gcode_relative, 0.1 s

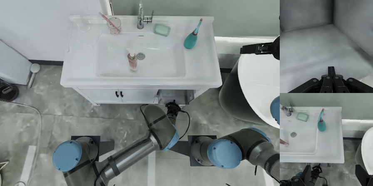R 369 -385 409, 47 1 -88, 2 -100 1, 88. L 367 -273 -361, 81 -30 -50, -34 -94 0, 0. Camera 62 37 884, 29 -1 -96, 0 -100 1

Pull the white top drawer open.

T2 G91 G1 X-6.0 Y0.1 Z0.0
